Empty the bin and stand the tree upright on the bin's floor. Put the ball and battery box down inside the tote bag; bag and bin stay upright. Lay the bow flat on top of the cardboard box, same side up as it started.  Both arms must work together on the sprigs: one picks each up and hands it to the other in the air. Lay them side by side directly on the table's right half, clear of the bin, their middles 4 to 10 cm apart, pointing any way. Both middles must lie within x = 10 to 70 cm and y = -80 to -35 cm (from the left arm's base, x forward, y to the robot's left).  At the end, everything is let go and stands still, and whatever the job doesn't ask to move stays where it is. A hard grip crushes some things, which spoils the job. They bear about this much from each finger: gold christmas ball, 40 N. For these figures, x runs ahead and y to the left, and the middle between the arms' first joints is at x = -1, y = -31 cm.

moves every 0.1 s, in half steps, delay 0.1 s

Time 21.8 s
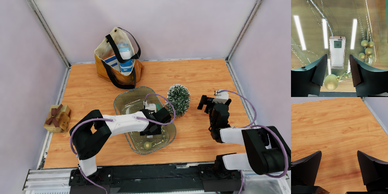C557 R586697376516523596599501484088 L502714336495590544600502506054

L498504501
L498504501
L498504501
L498504501
L498504501
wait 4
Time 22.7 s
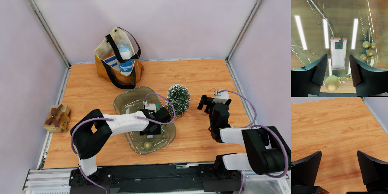C557 R586697376516523596599501484088 L502714337494590543600503506054

hold
L503498498498502501492
L503500498498502501492
L502498499498500501484
L502498499500500500484
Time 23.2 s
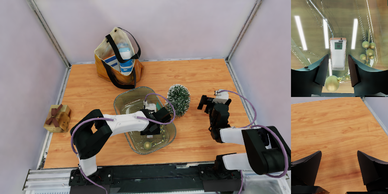C557 R586697376516523596599501484088 L502714337495590544600503506046

L502498499500500500484
L502498499500500500484
L501498497498500501484
L501498497498500501492
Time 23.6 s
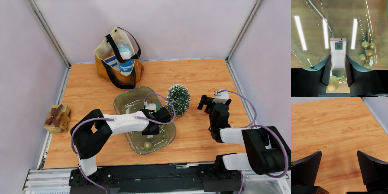C557 R586697376516523596599501484088 L502714337495590544600503506032

L501498497498500501492
L502498499500500500492
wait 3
L505466497502500496490
L511434495504500492490
